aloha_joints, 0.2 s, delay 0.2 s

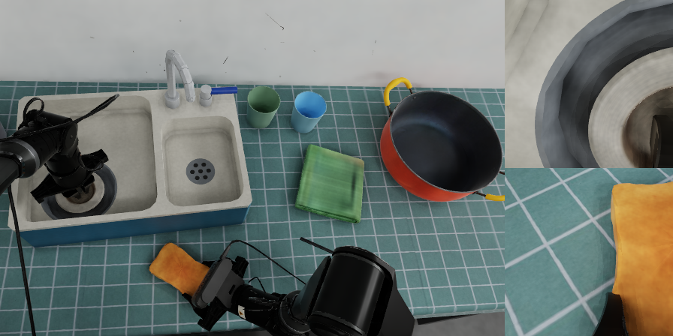R joints 61 110 -15 4 -53 -2, 166 -22 19, 41 64 -65, 84 -54 0, 66. L joints -14 109 -74 2 58 -55, 348 217 56, 0 1 -100, 63 -78 -1, 11. Camera 7 -5 866, 43 -15 -89, -6 -99 13
[-0.252, 1.906, -1.286, 0.036, 1.017, -0.957, 0.11, 1.071, 1.921, -0.257, 0.078, -0.921, -0.027, 0.66]

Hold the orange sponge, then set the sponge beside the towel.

[-0.250, 1.904, -1.286, 0.033, 1.027, -0.953, 0.00, 1.072, 1.921, -0.257, 0.081, -0.919, -0.027, 0.25]
